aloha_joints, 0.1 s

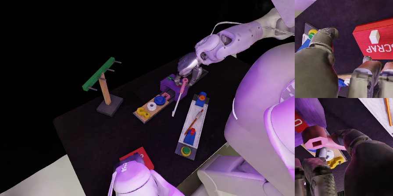R joints 89 -33 -12 101 -94 29 -23, 410 14 125, -8 -1 -100, -91 -42 7, 13, tips -52 -84 193, -47 -102 193, -28 -77 100, -9 -79 93, 10 -87 83. L joints -65 -51 139 118 -124 24 23, 208 418 122, -15 -19 -97, 98 11 -17, 60, tips -58 62 199, -56 132 200, -23 75 103, -3 77 97, 16 85 87. Camera 59 525 703, 52 -42 -75, -63 -78 -1
[-1.133, -0.895, 2.428, 2.055, -2.159, 0.417, 0.404, 0.63, -0.058, 0.062, 0.199, -0.056, 0.132, 0.200, -0.023, 0.075, 0.103, -0.003, 0.077, 0.097, 0.016, 0.085, 0.087, 1.553, -0.578, -0.216, 1.761, -1.648, 0.500, -0.396, 0.14, -0.052, -0.084, 0.193, -0.047, -0.102, 0.193, -0.028, -0.077, 0.100, -0.009, -0.079, 0.093, 0.010, -0.087, 0.083]

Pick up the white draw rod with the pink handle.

[-1.133, -0.895, 2.428, 2.055, -2.159, 0.417, 0.404, 0.65, -0.058, 0.062, 0.199, -0.056, 0.132, 0.200, -0.023, 0.075, 0.103, -0.003, 0.077, 0.097, 0.016, 0.085, 0.087, 1.481, -0.503, -0.133, 1.779, -1.835, 0.635, -0.409, 0.00, -0.052, -0.084, 0.193, -0.047, -0.102, 0.193, -0.028, -0.077, 0.100, -0.009, -0.079, 0.093, 0.010, -0.087, 0.083]
